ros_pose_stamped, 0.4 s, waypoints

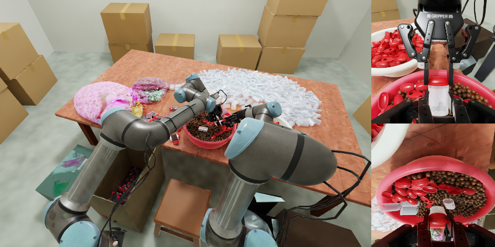R 634 -254 174, 41 58 -71, -82 58 -1, 36. L 649 -231 151, -41 -58 -71, -82 58 0, 35. Camera -129 -55 952, 69 3 -73, 4 -100 0
right_pose: {position: {x: 0.6339, y: -0.2543, z: 0.1740}, orientation: {x: -0.425, y: 0.820, z: 0.174, w: 0.343}}
right_gripper: {position: 0.0364}
left_pose: {position: {x: 0.6494, y: -0.2312, z: 0.1511}, orientation: {x: 0.424, y: -0.821, z: 0.177, w: 0.339}}
left_gripper: {position: 0.0348}

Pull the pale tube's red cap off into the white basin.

right_pose: {position: {x: 0.6207, y: -0.2787, z: 0.1973}, orientation: {x: -0.425, y: 0.821, z: 0.173, w: 0.341}}
right_gripper: {position: 0.0158}
left_pose: {position: {x: 0.6485, y: -0.2318, z: 0.1512}, orientation: {x: 0.424, y: -0.821, z: 0.176, w: 0.340}}
left_gripper: {position: 0.0158}
